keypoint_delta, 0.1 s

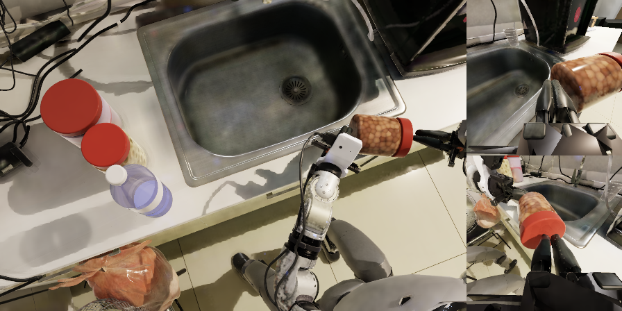R 408 771 237, -86 34 37, 40 1 92, 0. L 249 773 248, 45 26 85, 89 -2 -46, 0. Camera 841, 0 97 24, 100 0 0

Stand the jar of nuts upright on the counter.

R485500500499499497499500498 L519503497501502500501502500
